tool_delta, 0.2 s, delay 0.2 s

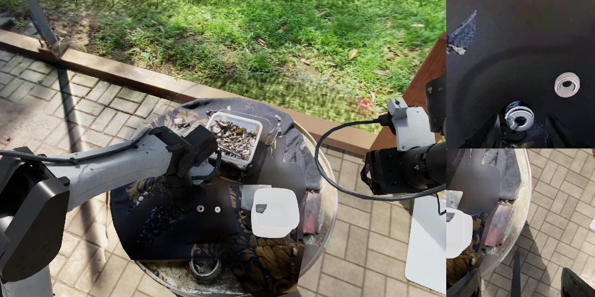R 277 438 241, -2 91 41, 100 -2 9, 59. L -97 671 283, -1 100 -1, 76 0 -65, 35. Camera 696, 0 83 56, 100 0 0

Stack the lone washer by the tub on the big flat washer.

R500500500500500500501 L507481453500500490505
